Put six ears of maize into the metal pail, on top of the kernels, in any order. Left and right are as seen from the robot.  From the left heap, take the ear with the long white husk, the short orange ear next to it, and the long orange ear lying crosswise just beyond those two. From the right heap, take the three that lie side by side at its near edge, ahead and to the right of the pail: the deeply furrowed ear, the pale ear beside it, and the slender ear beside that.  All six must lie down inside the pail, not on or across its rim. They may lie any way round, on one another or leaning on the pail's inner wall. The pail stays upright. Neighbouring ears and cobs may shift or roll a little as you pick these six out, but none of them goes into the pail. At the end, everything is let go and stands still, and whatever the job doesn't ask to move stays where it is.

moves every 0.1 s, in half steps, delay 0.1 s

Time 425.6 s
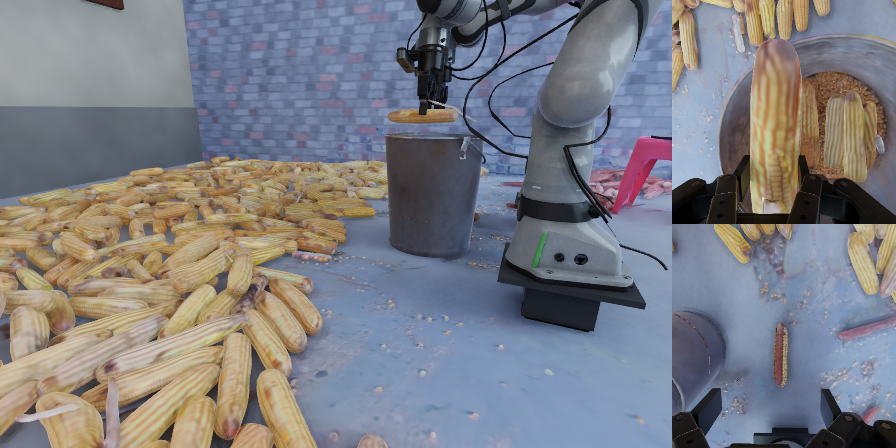C518 R602514616501600499546500589089e709422568 L568511528490597480545522586046e627421436

R503504498 L505496509
hold
hold
hold
hold
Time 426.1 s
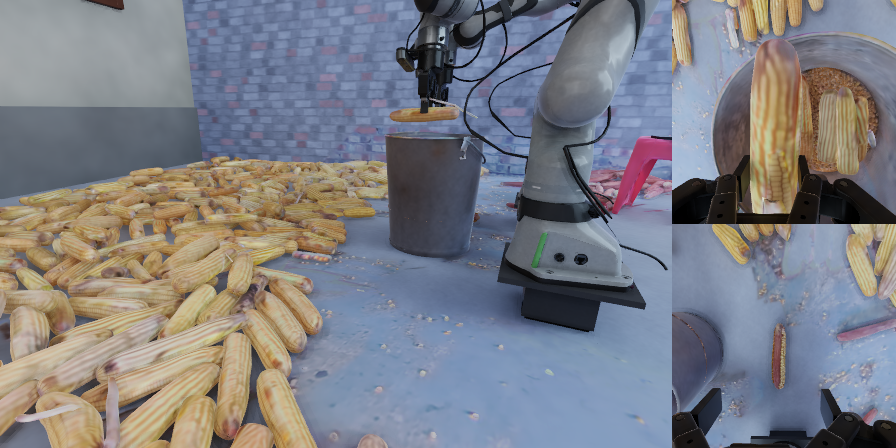C518 R602515616500600500546500589089e710423568 L569511529493598480546521586046e625421437

L500498496
L500498496
L500498496
L498498497
L498498497
L498498497
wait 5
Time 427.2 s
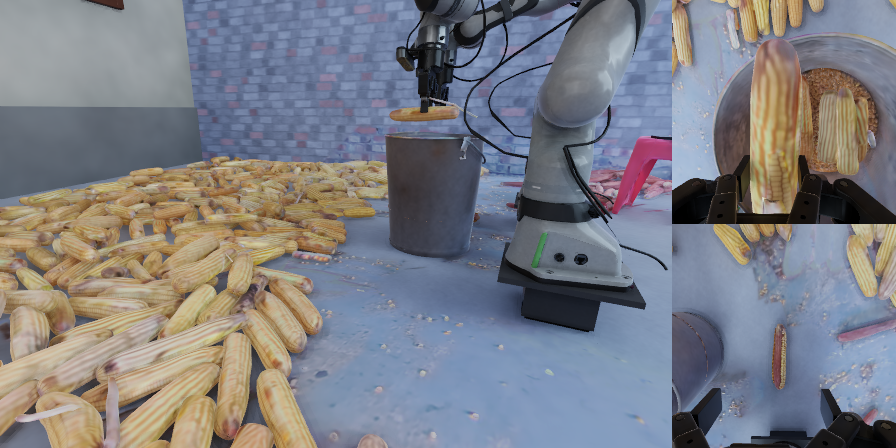C518 R602515616500600500546500589089e711423568 L569510529492598480546521586046e625421437

L501504497
L501504497
hold
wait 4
L508526514506500499490
L520552526510500497490
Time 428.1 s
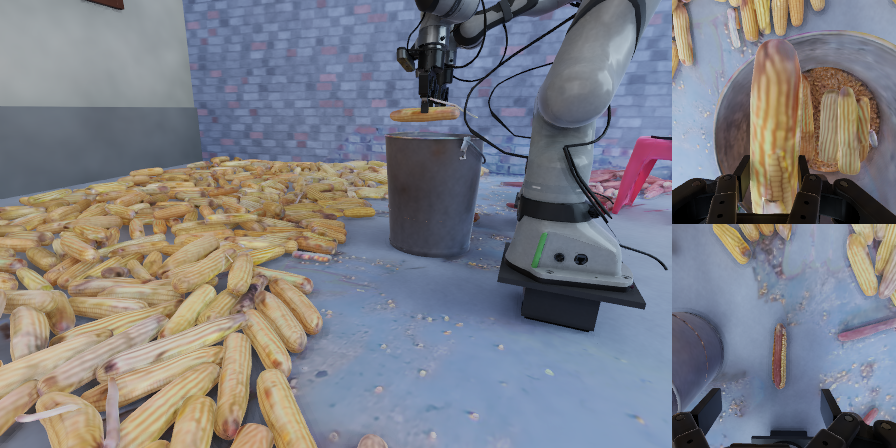C518 R602515616500600500546500589089e710423568 L569511529492598480546521586046e626421437

L525566534513500495490
L525582534517500493490
L522594534518500492490
L515592530518498492490
L511598523517500493490
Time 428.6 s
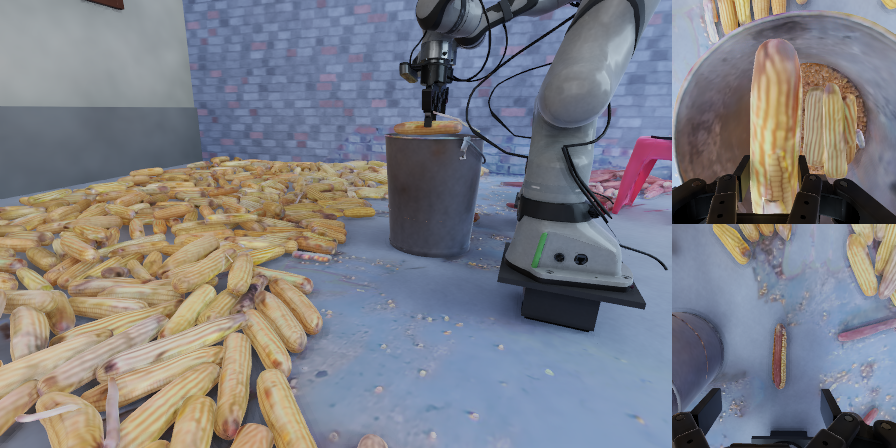C518 R602515616500600500546500589089e710423568 L573522532496599487546513588046e625421437

L508600518516500491490
L507594517514502492490
L508596514510504494490
L509598516507504496490
L510592517505504497490
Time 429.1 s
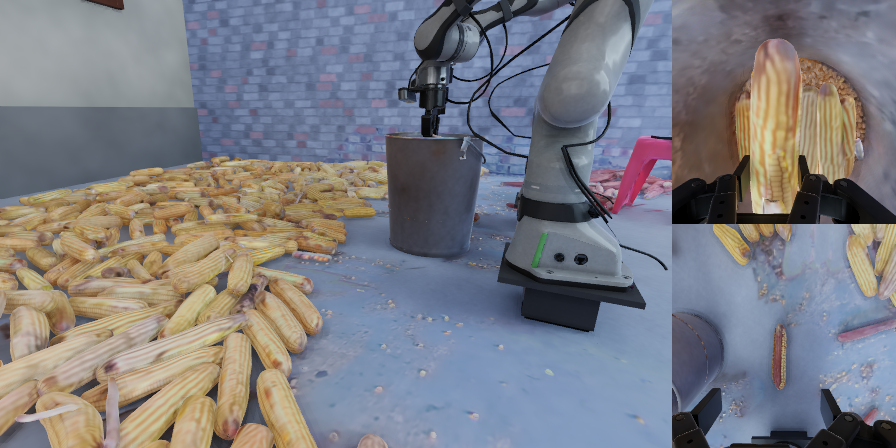C518 R602515616500600500546500589089e710423568 L574539532499600494545506589046e621421439

L510596517
L505600516
L503596517
L501588518
L499580519
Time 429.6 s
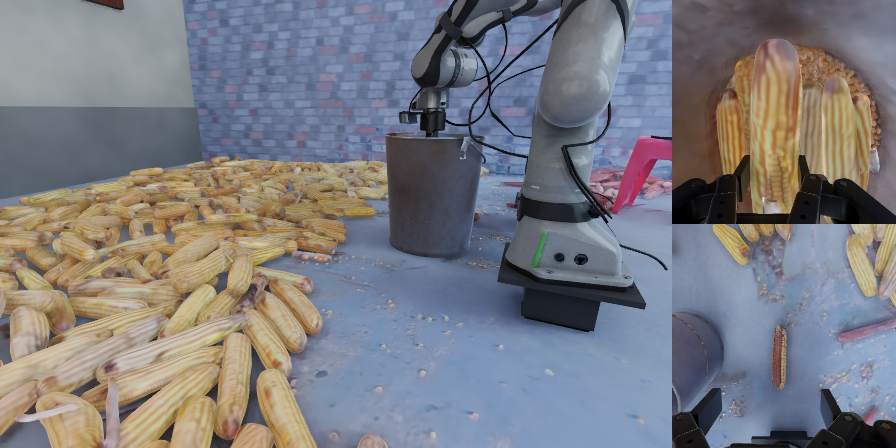C518 R602515616500600500546500589089e710423568 L576555532500600494546505589046e612421444

L499564522
L499552522
L500536521504502500514
L499524519505502501509
L498512520504502502509
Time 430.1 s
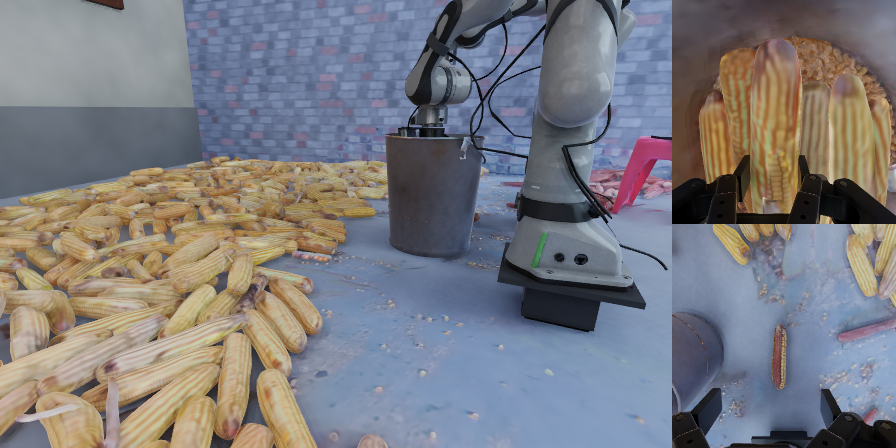C518 R602515616500600500546500589089e710423568 L576565532501600494546505589048e602422449

L496504516
L496462516503500501507
L494422517503500501507
L493384516503502501511
L492358509501504502507
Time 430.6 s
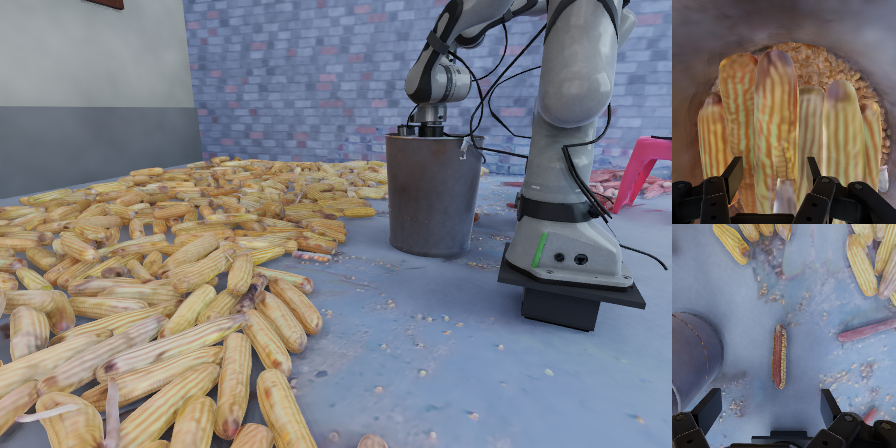C518 R602515616500600500546500589089e710423568 L575561534501600495545503589062e605422448

L493348504500504504511
L494348501499504503507
L496354500500506500511
L498358501499506498507
L499362503501504497511
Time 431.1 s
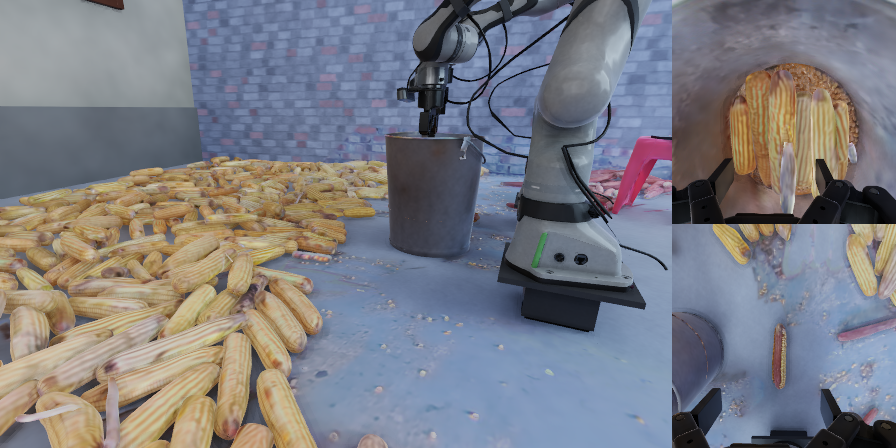C518 R602515616500600500546500589089e710423568 L573534535499600496545504589079e622421438

L500364504500504496507
L501406506500504496505
L503446505500504496500
L506482506499504494500
L507502505497504495500
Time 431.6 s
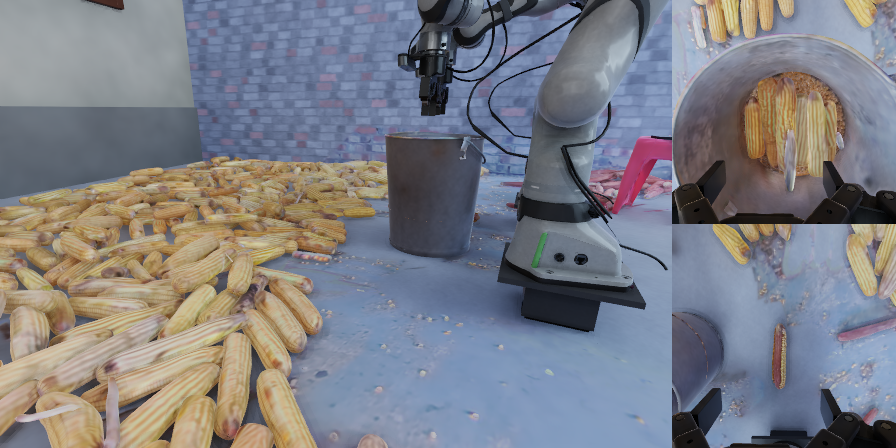C518 R602515616500600500546500589089e710423568 L572514535497600497545504589088e629421433

L506506506497504495500
L506506506499504494500
L504504507499504494500
L502502508
L500500507
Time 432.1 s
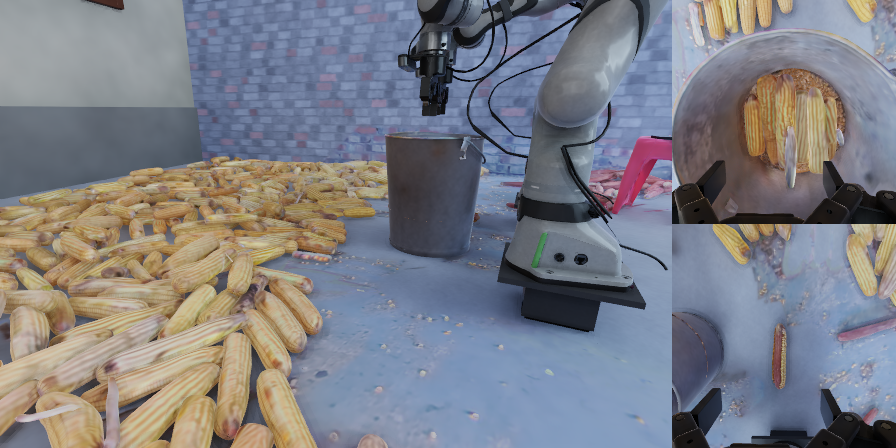C518 R602515616500600500546500589089e710423568 L573515535499600496546504589088e628421434

L499500505
hold
hold
hold
L498498497
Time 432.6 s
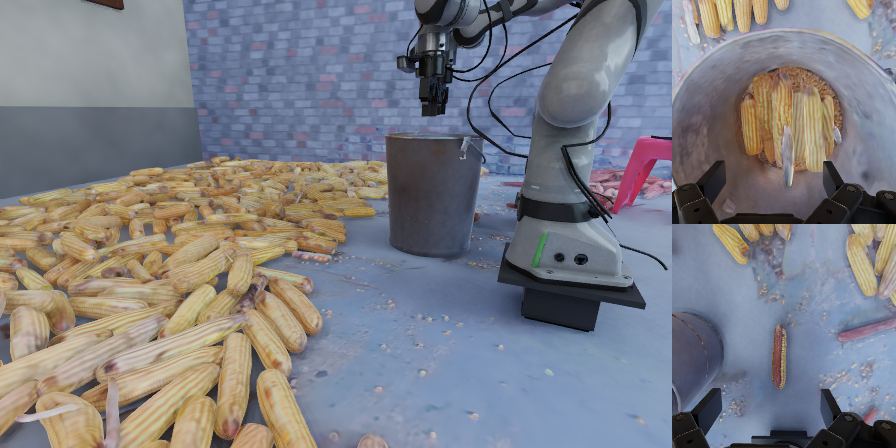C518 R602515616500600500546500589089e710423568 L573515536501600496547503588088e627421435

L498498497
L498498497
L498498497
L498498497
L498498497
L498498497
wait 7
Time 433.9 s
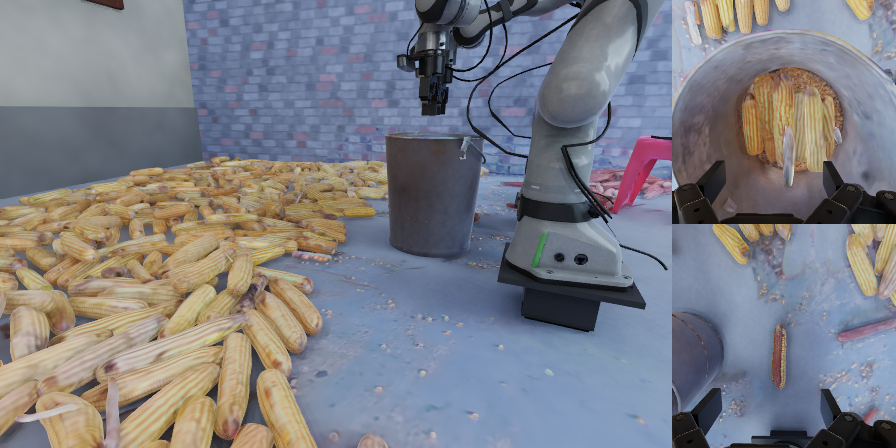C518 R602515616500600500546500589089e710423568 L573514536500600496546503589088e627421434

hold
hold
hold
hold
hold
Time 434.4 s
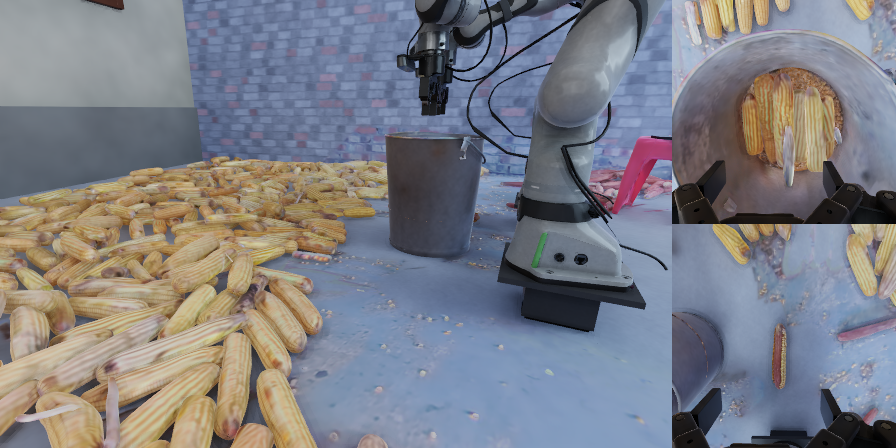C518 R602515616500600500546500589089e710423568 L573514536500600496546503589088e627421434

done
